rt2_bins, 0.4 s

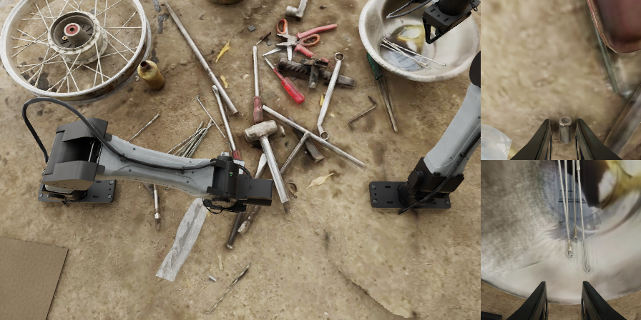R 388 -486 153, -6 -16 -99, 58 -81 9, 29. L -23 35 0, 0 2 -100, -12 -99 -2, 22. Camera -141 -11 767, 29 2 -96, 2 -100 -1

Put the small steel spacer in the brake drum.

0 128 128 128 128 128 128 177 127 128 128 127 129 128 243
